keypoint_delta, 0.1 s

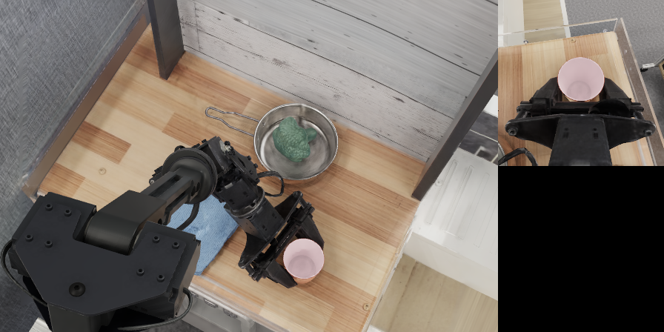R 51 732 189, 54 73 -41, -61 0 -79, 42. Camera 766, 0 93 38, 100 0 0

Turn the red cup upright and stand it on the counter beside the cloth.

R500500500508500510492500490
